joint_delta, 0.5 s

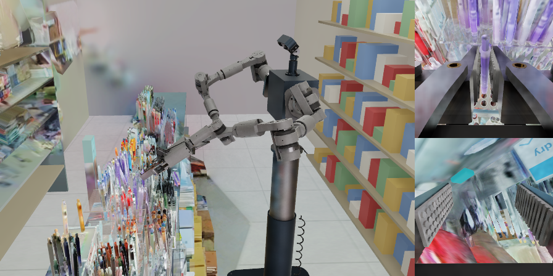R joints -17 95 -11 -81 29 105 -20, 512 -229 82, 76 -42 -50, 61 73 32, 60. L joints 27 24 -16 -110 -28 50 -88, 645 484 280, 82 0 -58, 1 -100 1, 8. Camera 556 1836 912, -10 -93 -34, -99 10 0

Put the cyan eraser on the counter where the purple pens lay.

R462504305507438447436499 L500500500500500500500493
